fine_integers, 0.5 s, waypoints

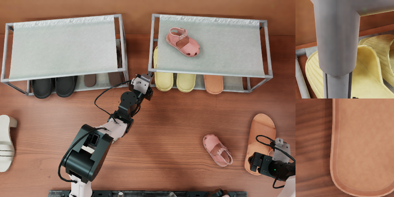R 146 -429 115, 19 2 -98, -28 -96 -8, 92. L 495 0 125, 87 -47 -14, -47 -88 0, 12. Camera 152 6 969, 28 0 -96, 1 -100 0
14596,-42867,11496,-30463,4479,-2814,9185,49517,42,12477,20914,-5225,18198,1160

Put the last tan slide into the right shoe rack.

13395,-45577,13795,-31198,4519,-2876,9306,49493,12,12489,20907,-5218,18188,0
